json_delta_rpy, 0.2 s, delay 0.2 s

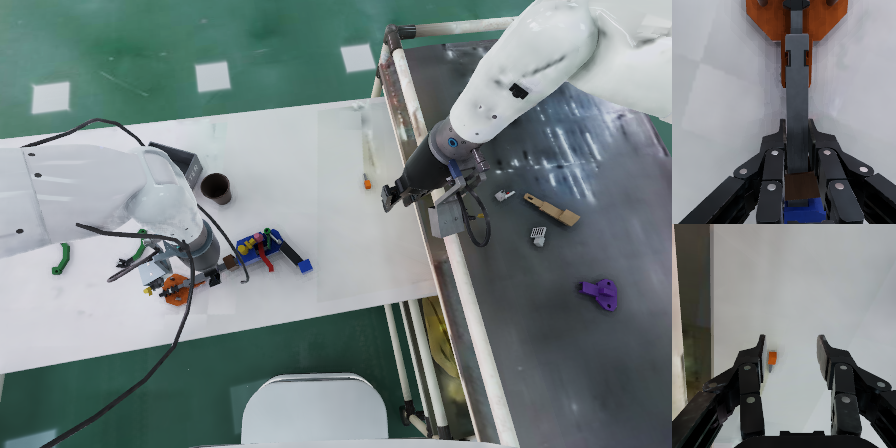R 391 -163 182, 2 10 -99, -31 95 9, 41. L 281 240 31, -6 11 -99, 91 41 0, 16. Camera 138 0 809, 32 -6 -95, -2 -100 5

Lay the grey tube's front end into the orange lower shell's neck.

{"left": {"position": {"x": 0.8, "y": -1.8, "z": -1.4}, "rotation": {"roll": 1.0, "pitch": 0.1, "yaw": -0.6}, "grip": 0.00}}
